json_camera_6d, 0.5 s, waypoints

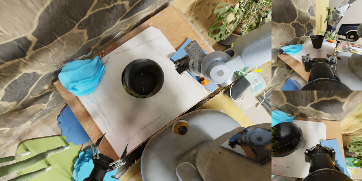R 162 -117 972, -27 -16 95, 75 -66 11, 1. L -74 185 886, 40 -74 55, 90 43 -8, 93. Camera 1008, 0 -16 -99
{"right": {"position": [0.162, -0.117, 0.972], "rotation": [-0.607, -0.737, -0.297, 0.746, -0.657, 0.107], "gripper": 0.001}, "left": {"position": [-0.074, 0.185, 0.886], "rotation": [0.178, -0.523, -0.834, 0.900, 0.429, -0.076], "gripper": 0.093}}

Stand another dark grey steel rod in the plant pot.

{"right": {"position": [0.066, -0.139, 0.809], "rotation": [-0.517, -0.639, -0.569, 0.682, -0.710, 0.177], "gripper": 0.000}, "left": {"position": [-0.074, 0.185, 0.886], "rotation": [0.178, -0.524, -0.833, 0.900, 0.429, -0.078], "gripper": 0.093}}
